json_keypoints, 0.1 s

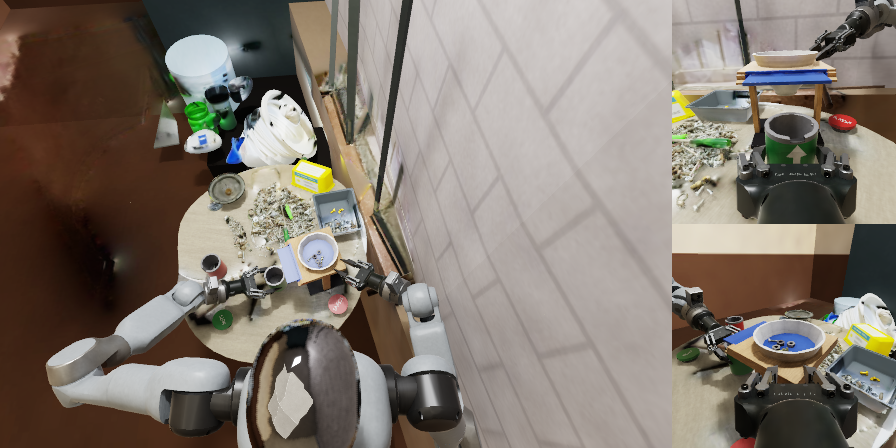R 388 -57 183, 52 76 -39, 83 -56 1, 37. L 380 162 78, 31 -89 -34, -95 -32 -3, 71. Camera -13 -34 1281, 45 -1 -89, -2 -100 1
{"right": {"points": [325.3, -148.6, 229.4, 364.6, -41.4, 182.7, 411.6, -73.6, 183.2]}, "left": {"points": [343.4, 268.4, 118.1, 337.4, 147.2, 76.5, 423.5, 176.2, 78.9]}}

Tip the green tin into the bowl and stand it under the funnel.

{"right": {"points": [323.9, -148.3, 224.2, 362.9, -41.7, 176.1, 409.4, -73.7, 176.0]}, "left": {"points": [343.8, 266.5, 113.5, 357.1, 151.5, 73.1, 404.5, 167.9, 73.1]}}
